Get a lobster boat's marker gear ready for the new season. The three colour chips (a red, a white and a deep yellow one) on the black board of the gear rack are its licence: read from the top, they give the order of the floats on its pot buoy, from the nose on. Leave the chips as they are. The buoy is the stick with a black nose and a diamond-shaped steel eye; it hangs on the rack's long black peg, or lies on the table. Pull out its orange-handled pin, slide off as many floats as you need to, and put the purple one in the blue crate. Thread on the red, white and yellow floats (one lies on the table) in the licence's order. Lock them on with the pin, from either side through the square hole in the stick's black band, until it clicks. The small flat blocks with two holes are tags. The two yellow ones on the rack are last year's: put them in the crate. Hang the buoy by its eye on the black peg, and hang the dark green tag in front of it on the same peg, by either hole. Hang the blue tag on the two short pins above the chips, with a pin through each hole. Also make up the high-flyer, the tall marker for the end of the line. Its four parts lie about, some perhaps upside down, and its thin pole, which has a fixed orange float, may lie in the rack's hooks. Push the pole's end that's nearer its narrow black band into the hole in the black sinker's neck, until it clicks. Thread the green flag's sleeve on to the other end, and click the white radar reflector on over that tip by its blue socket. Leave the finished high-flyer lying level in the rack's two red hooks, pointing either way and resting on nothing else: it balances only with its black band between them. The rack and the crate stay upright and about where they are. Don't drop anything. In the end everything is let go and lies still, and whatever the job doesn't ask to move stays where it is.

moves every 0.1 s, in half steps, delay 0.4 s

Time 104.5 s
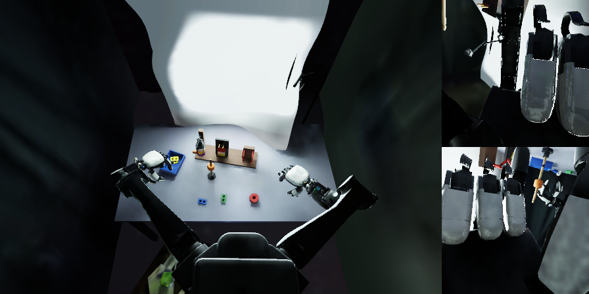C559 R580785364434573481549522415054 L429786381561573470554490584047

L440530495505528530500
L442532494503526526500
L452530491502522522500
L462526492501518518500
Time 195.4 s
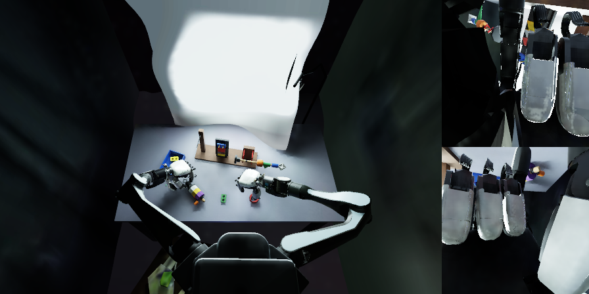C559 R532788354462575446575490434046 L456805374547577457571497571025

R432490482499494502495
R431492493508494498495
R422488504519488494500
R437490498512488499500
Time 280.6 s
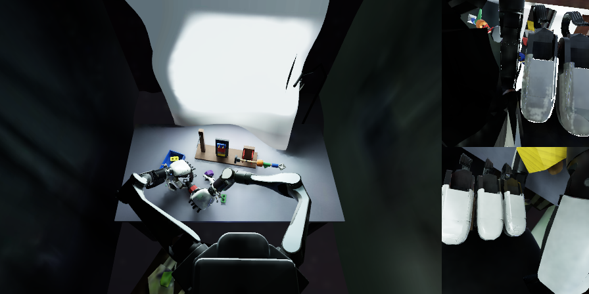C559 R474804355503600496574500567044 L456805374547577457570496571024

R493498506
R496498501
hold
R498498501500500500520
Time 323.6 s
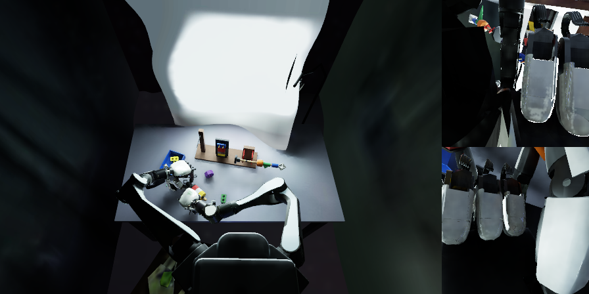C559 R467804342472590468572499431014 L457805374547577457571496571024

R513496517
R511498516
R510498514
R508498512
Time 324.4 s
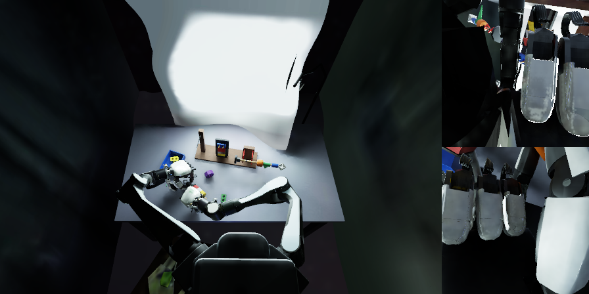C559 R468804343471590466574498432014 L457805374548577457570496571024

R505498511
R505500509
R504500507
R504500507
R504500505
R504500505
R502500506
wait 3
R494500495
R491500490
R487500485
R487500485
R484500482
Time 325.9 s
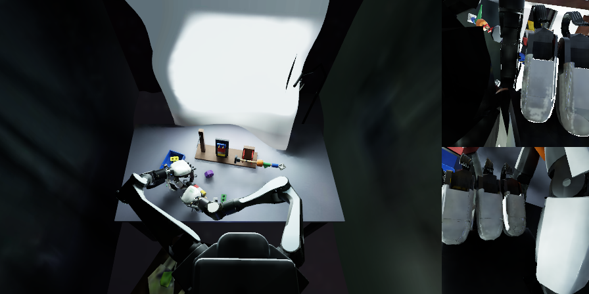C559 R469803344471590467573498432014 L457805374548577457570496571024

R483502478
R480502475
R480500473497494503491
R480500473495494504491
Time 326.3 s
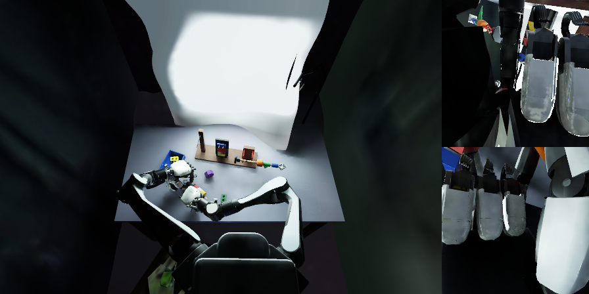C559 R468803344472591469572498430014 L457805374547577457571496571024

R482500474495494504491
R484500473495494504491
R484500473495494504491
R483500472495494504491
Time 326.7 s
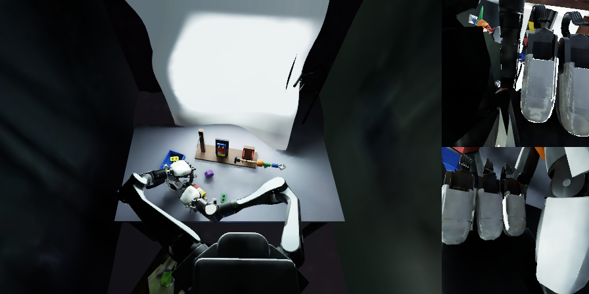C559 R468803344472591471571499430014 L457805374547577457571496571024

R484500473495494504491
R487500477495494504491
R491500484497496503491
R495500491
R498500494
R498502494
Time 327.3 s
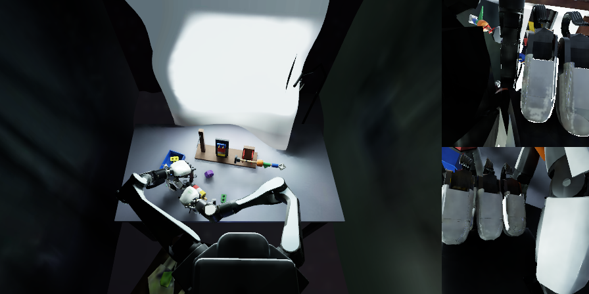C559 R467803344472591471572499430014 L457805374547577457571496570024

R499500496
hold
hold
hold
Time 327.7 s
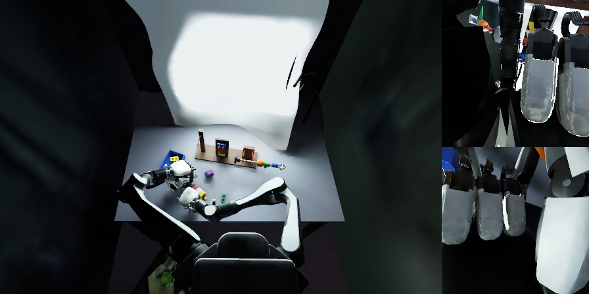C559 R466803343471591470572500431014 L457805374547577457571496570024

hold
R500506500501498498491
R501510498505494496491
R505508503503496497491
R511506509
R513502515
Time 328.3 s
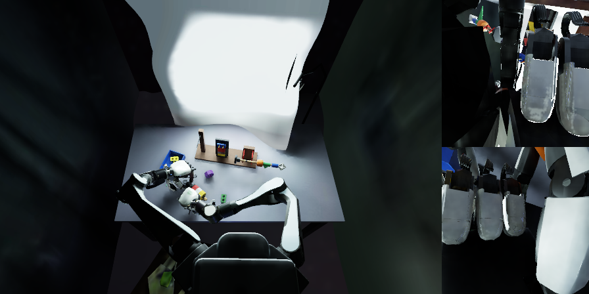C559 R466803342472591469573499431013 L457805374547577457571496570024

R516500518
R514500519
R513500517
R511500516
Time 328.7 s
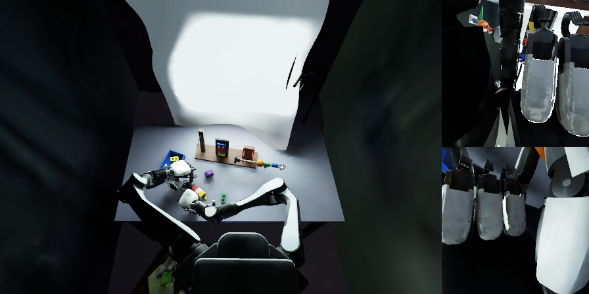C559 R466805342473591469575499433013 L457805374547577457571496571024

R511498516
R510498514
R508498512
R505498511
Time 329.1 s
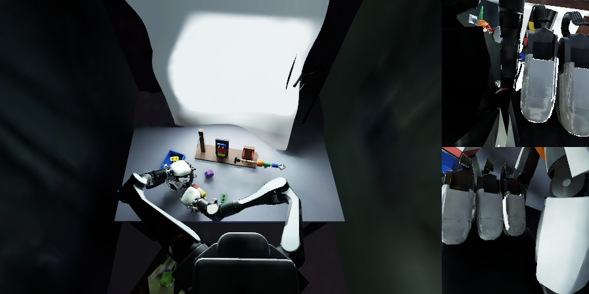C559 R469805344474591469574499433013 L457805374547577457571496571024

R505498511
R505498511
R505498511
R503498510
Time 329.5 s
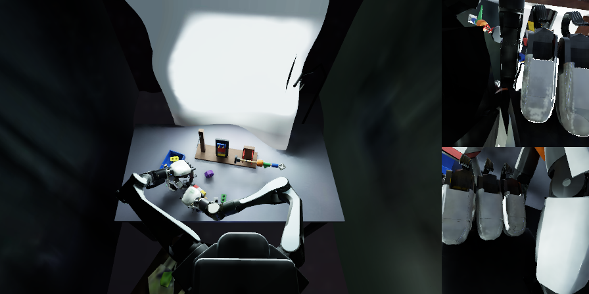C559 R469805344474591468575499434013 L457805374547577457570496571024

R502498508
R502498506
R501500504
R501500504
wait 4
R496500493
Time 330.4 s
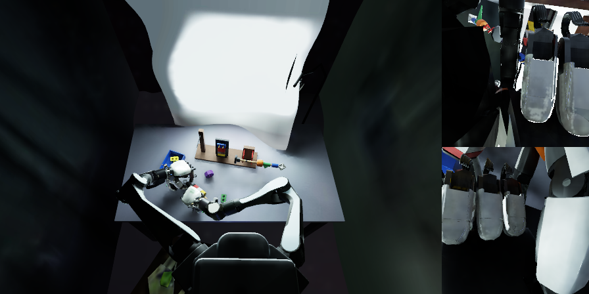C559 R470805345474591469575499433013 L457805374547577457571496571024

R496500495
R502500499
R508500506
R512500511
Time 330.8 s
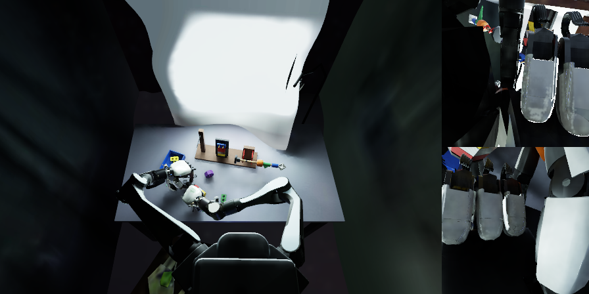C559 R470805346474592470574499433013 L457805374547577457571497571024

R513500515
R513500515
R515500514
R515500514
R515500516
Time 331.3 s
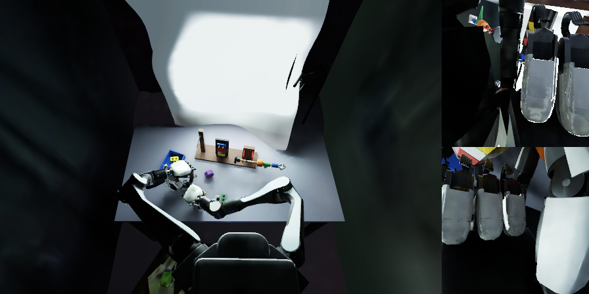C559 R471805348474592470574499433013 L457805374547577457571497571024

R512500513
R509500510
R509500510
R504498505
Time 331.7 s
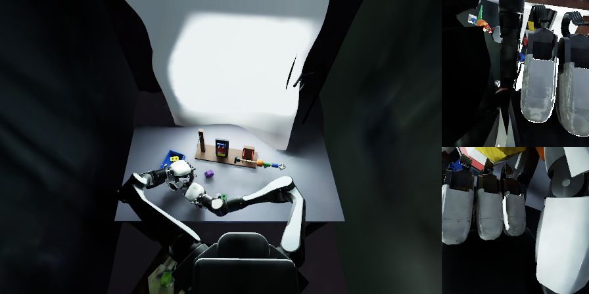C559 R473805349473591469575499434013 L457805374547577457570496571024

R500500500
R497500497
R494500493
R494500493
R494500495
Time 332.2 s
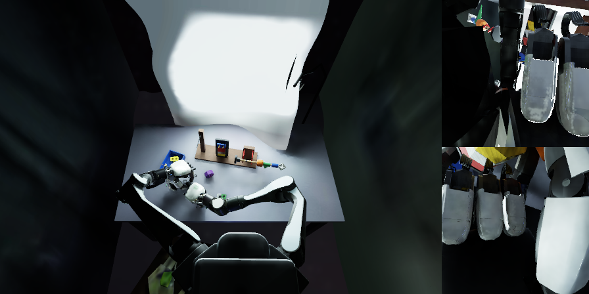C559 R473805349473591468575499434013 L457805374548577457570496571024

R494500495
R497500497
R497500497
R497500497
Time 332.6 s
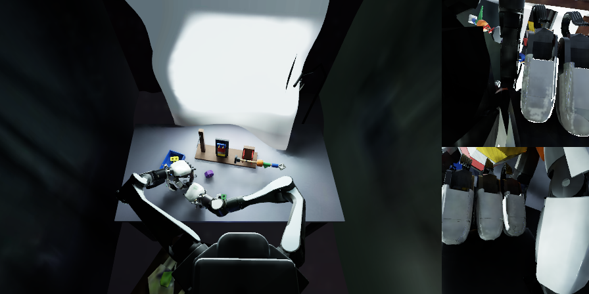C559 R473805349474591469574499433013 L457805374547577457571497571024

R497500497
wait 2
R499500498500500500517
R499500498500500500517
R499500498500500500513
R499502496498500501508
R499502496498500501507
R499502498498500501506
R499500498500500500505
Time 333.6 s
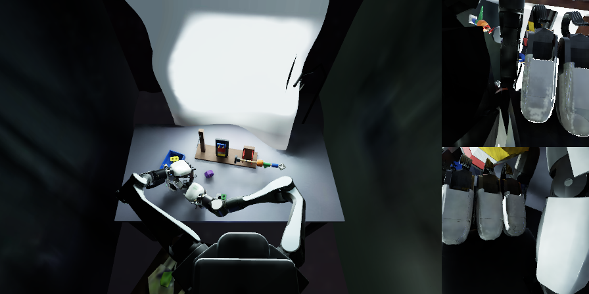C559 R473804349474592470574500433016 L457805374547577457571497571024

R499500498500500500505
R503502495505506496508
R504502493510510493508
R502508491507508496508
R500514494501504498507
R501510498499500498506
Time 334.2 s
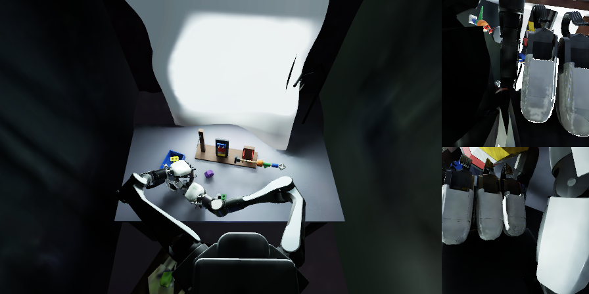C559 R473804350474592471574500432019 L457805374547577457571497571024

R500510500502500499505
R500514500500500500505
R502512499500500500505
R502506499500500500475
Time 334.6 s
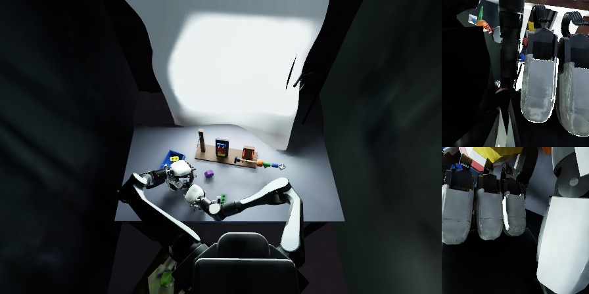C559 R473806348475594475571500430022 L457805374547577457571497571024

R500502500500500500475
R500500500500500500486
R500500500500500500491
R500500500500500500491
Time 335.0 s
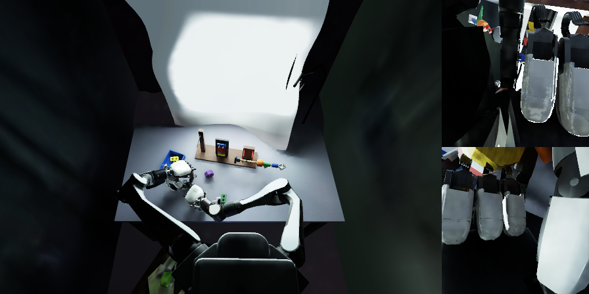C559 R473807349475594476571500429020 L457805374547577457571497571024

R500500500500500500491
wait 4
R494498493
R488494487
R477492478
R473494472
R479496479
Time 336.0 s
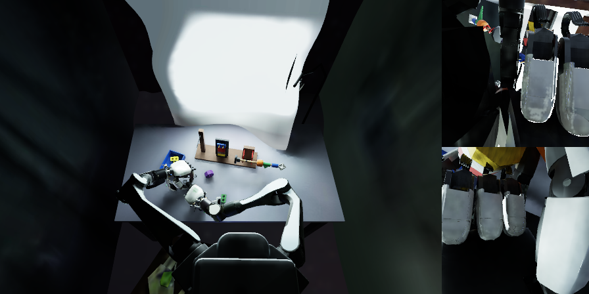C559 R473807349475594476571501429013 L457805374547577457571497571024

R483496484503498497491
R486496487508496493491
R486494489508498493491
R485496486505498496491
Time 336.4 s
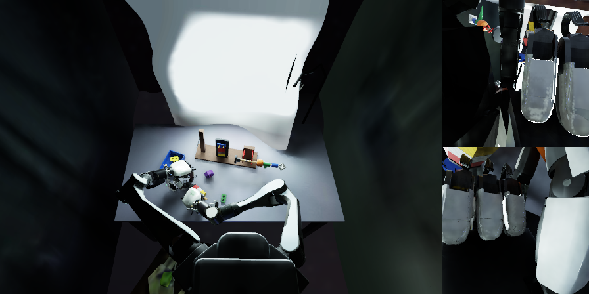C559 R470807344475594475571500430013 L457805374547577457571497571024

R488496487508496493491
R489496491511494488491
R488496487513494488491
R487496485512494490491
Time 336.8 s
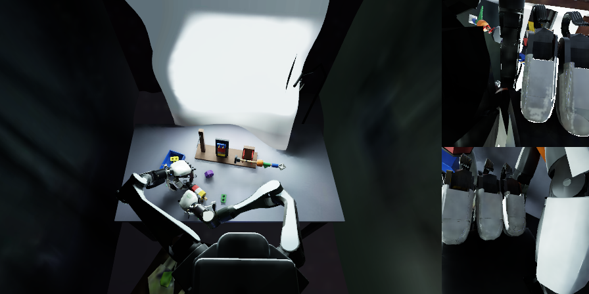C559 R468806342479596479572501431013 L457805374547577457571496571024

R490498486505496494491
R494500493
hold
hold
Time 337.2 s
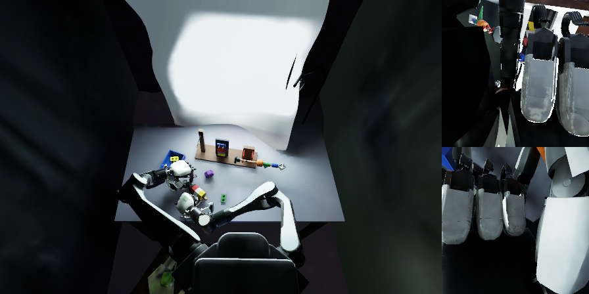C559 R466805341487598486575501434013 L457805374547577457571496571024

R503498503
R503498503
hold
hold
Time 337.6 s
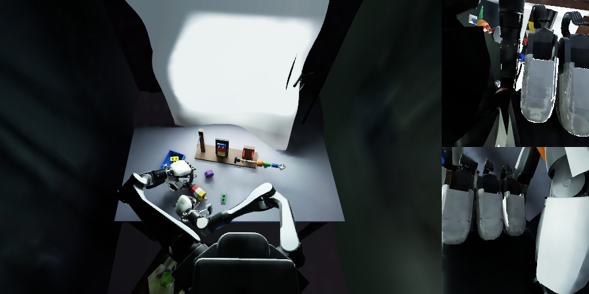C559 R465805339489599487576500435013 L457805374547577457571496571024

hold
R504500507502500499491
R506502513503502497491
R506502513
R505500511501500498491
R505498511504500499491
R505498511
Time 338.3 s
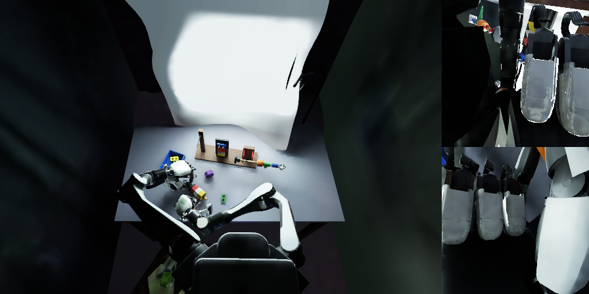C559 R465806340490599488576500435013 L457805374547577457571496571024

R505498511
R507498510
R507498508
R502498506
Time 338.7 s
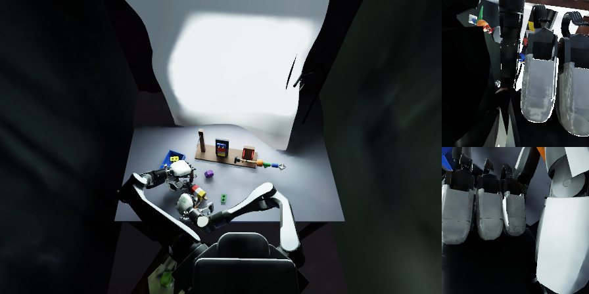C559 R467806342491599490575500434013 L457805374547577457571496571024

hold
R498498499
hold
hold
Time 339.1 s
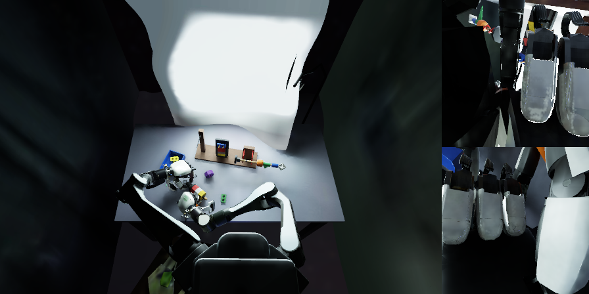C559 R468806344492599491575500433013 L457805374547577457571496571024

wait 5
R498498501
R498496501501500498491
R501496502
R506498505
R508500506
R509500508
R510500512
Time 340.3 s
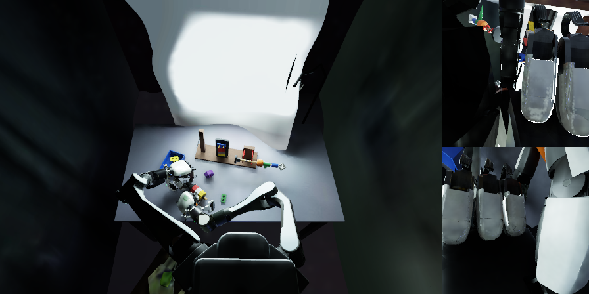C559 R468805345492599491575501434013 L457805374547577457571496571024

R512500511
R509500508
R506500505
R503502503
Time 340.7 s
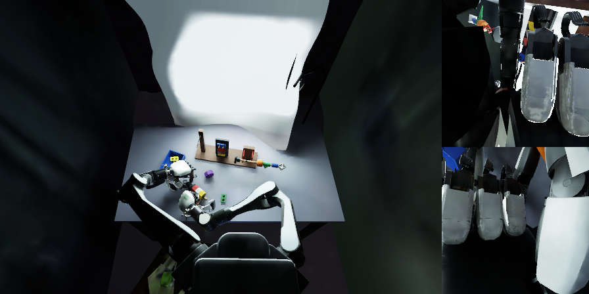C559 R469805345492599491575500434013 L457805374547577457571496571024

R503502503
R503502503
R503500503
R502500501
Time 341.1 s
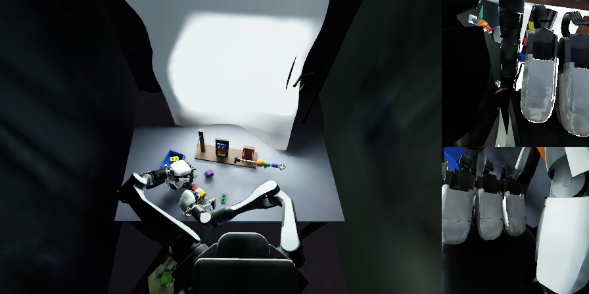C559 R469805346492599491576500435013 L457805374547577457571496571024

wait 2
R506500507
R512500511
R515500516
R516498520
R519498524
R522500525
R525500528
R526500532503504497491
R525500530505506496491
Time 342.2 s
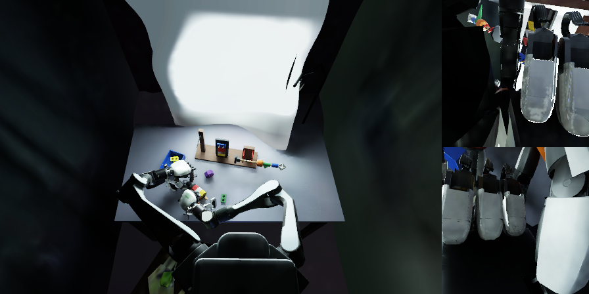C559 R470804347491599489577500436013 L457805374548577457570496571024

R525500528505506496491
R522500527505508496491
R517502524507508494491
R514502519507508494491
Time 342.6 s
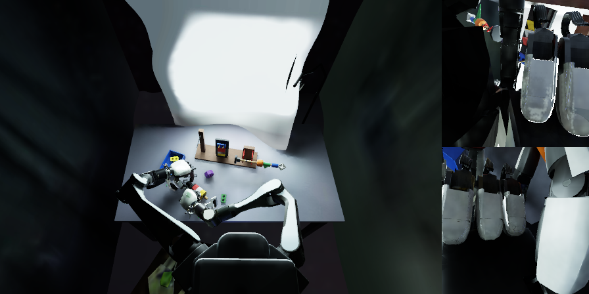C559 R471804347490599487578500438013 L457805375548577457570496571024

R511502516505506496491
R510502514505506496491
R511502516505506496491
R511500518505506496491
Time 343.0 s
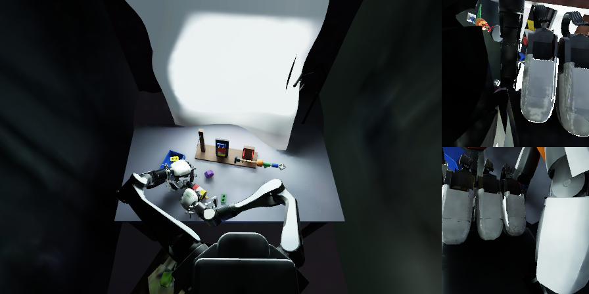C559 R471804347490599487578500437013 L457805374548576457570496571024

R511500518505504496491
R513500517505504496491
R514500519505504496491
R511500518505504496491
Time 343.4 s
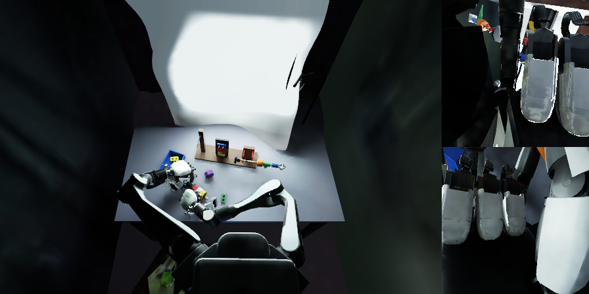C559 R471804347490599488577500437013 L457805374548577457571496571024

R511502516505504496491
R510502514503504497491
R508500512
R507500510
R506500507
R506500507
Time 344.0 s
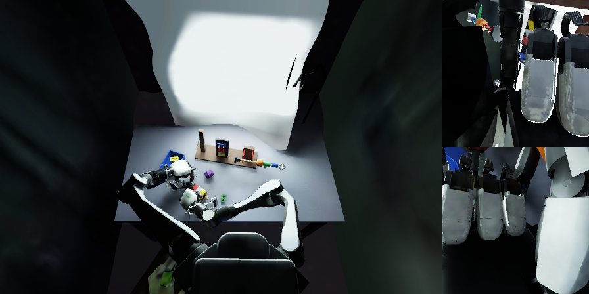C559 R471804347491599489577500436013 L457805374548576457570496571024

R504500505
R504500505
R504500505
R503500503
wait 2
R506498505498492501491
R509498504495484504491
R515498510497486503491
R518498518500492500491
R519500522
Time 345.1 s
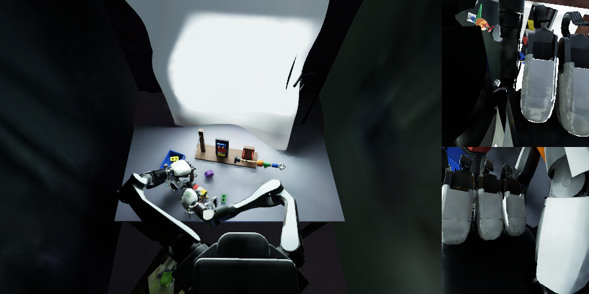C559 R472805348492599489577499436013 L457805374548576457570496571024

R519500524502498499491
R520500525502498499491
R521500529
R520500527503502497491
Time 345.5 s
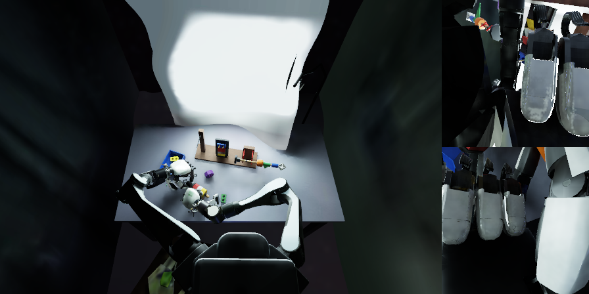C559 R473804349491599485582499443013 L457805375549576458570495572024

R518500526505502496491
R517500522505504496491 L501502496
R511500518505506496491 L501502496
R508500512505508496491 L501502496
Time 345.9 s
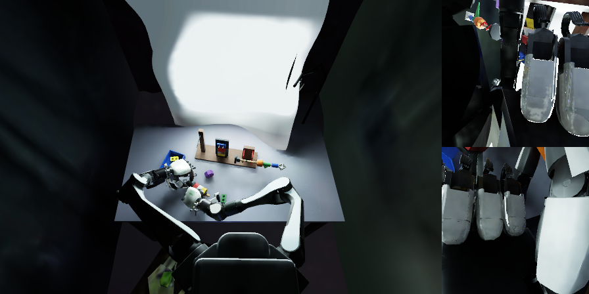C559 R474804350490598483584499446013 L457805375549577458569495572024

R504500507505510496491 L501502496
R501500504504510499491 L501502496
R501500504504506499491 L501502496
R502500506 L499502496
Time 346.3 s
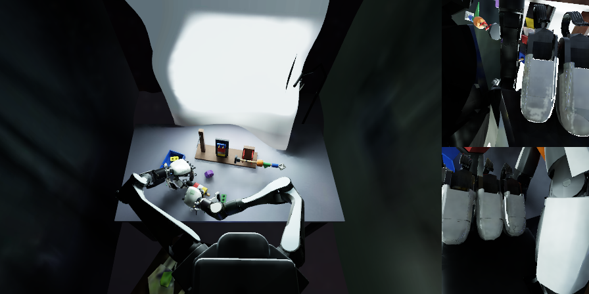C559 R474804350491598484584499446013 L457804375549577458569495572024

R502500506
R504500507
R504500507
R504500507
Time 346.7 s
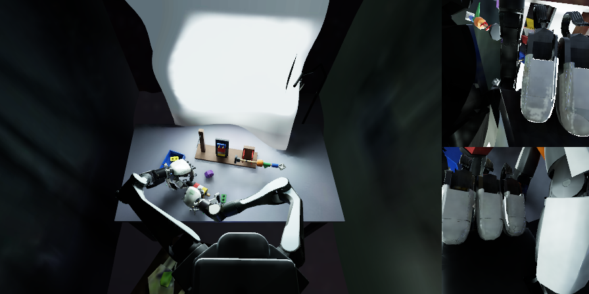C559 R474804350490598485582499443013 L457804375549577458570495572024

R504500505
R504500505
R502500506
R502500506
R504500505
R504500505
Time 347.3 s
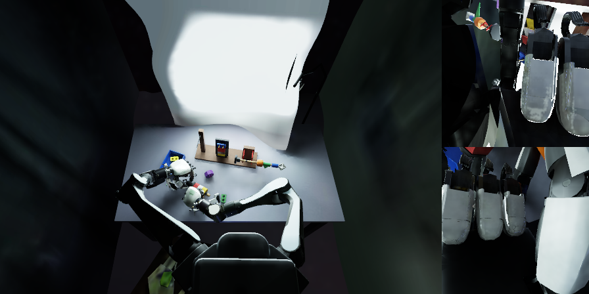C559 R474804350491598485582499442013 L457805375548577458570495572024

R504500505
R502500501502498499491
R501498496502494499491
R502498493500486500491
R502498493500480500491
R505498496500482500491
R506498498498484501491
R505498503498490501491
R506498507
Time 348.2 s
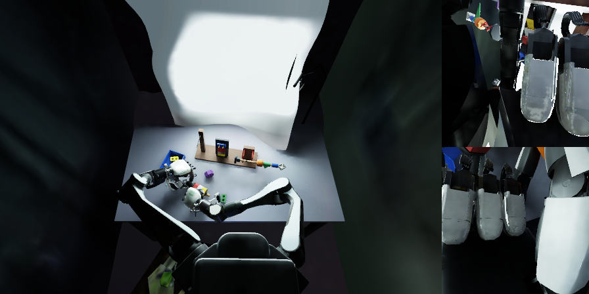C559 R475804349492599486585499447013 L457805375548577458570496571024

R498498499 L504496507
R498498499497498503493 L504498507
R497500497 L502498506
R494500495 L501498504
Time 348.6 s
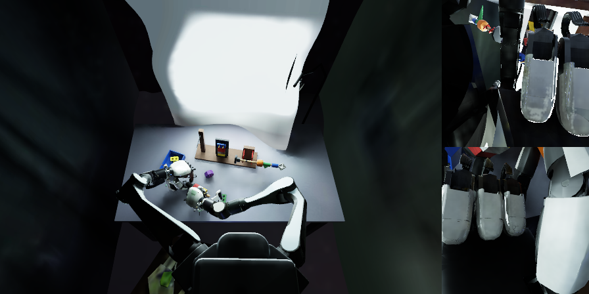C559 R477804352494599487588499453012 L457805374547577456571497571024

R494500493
R493500492
R493500492
R495500491
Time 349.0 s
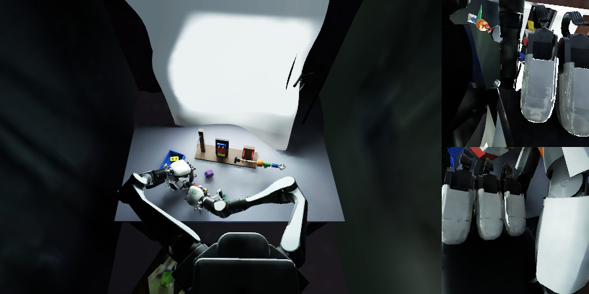C559 R477804353494599487588499453011 L457805374548577457570496571024

R495500491
R495500491
R496500493
R496500493
R496500493
R496500493
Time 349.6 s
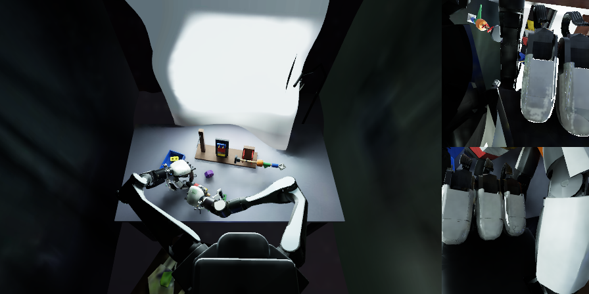C559 R477804353494599487588500453011 L457805374548577457570496571024

R496500495
R496500495
R496500495
R497500497
R497500497
R497500497
R499500496
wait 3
R501500502
R504500505498496501493
R507500510500494500493
R510500514500494500493
R508500512
R508500512
R502500506502506499493
R498500501502512499493
R495500497503514497493
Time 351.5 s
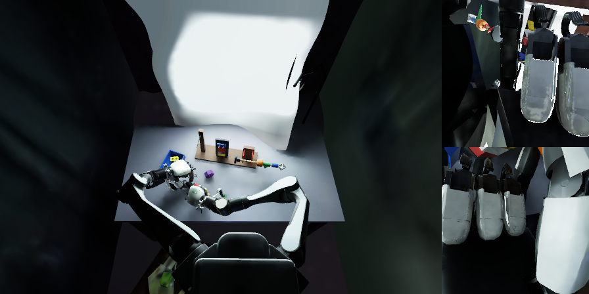C559 R477804353493599485590500457011 L457805374548577457570496571024

R492500494501514498493
R492500494500508500493
R489500491500508500493
R488500489500510500493
